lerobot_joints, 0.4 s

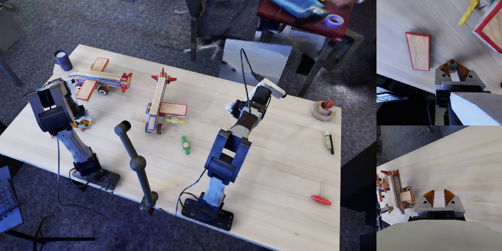R joints -11 96 74 -38 -28 5, 422 -239 135, 51 36 -78, -1 -90 -43, 35. L joints 45 96 58 -52 1 8, 199 439 24, 0 -1 -100, 60 -80 1, 31. Camera -246 -248 1037, 51 17 -85, 32 -95 0
{"right_j1.pos": -10.5, "right_j2.pos": 96.5, "right_j3.pos": 73.9, "right_j4.pos": -38.0, "right_j5.pos": -27.7, "right_j6.pos": 4.6, "right_grip.pos": 36, "left_j1.pos": 44.7, "left_j2.pos": 96.3, "left_j3.pos": 58.0, "left_j4.pos": -52.1, "left_j5.pos": 0.5, "left_j6.pos": 7.5, "left_grip.pos": 32}

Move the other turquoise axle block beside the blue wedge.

{"right_j1.pos": -10.5, "right_j2.pos": 96.5, "right_j3.pos": 73.9, "right_j4.pos": -38.0, "right_j5.pos": -27.7, "right_j6.pos": 4.6, "right_grip.pos": 37, "left_j1.pos": 36.8, "left_j2.pos": 90.0, "left_j3.pos": 59.7, "left_j4.pos": -62.6, "left_j5.pos": -2.0, "left_j6.pos": 9.3, "left_grip.pos": 0}
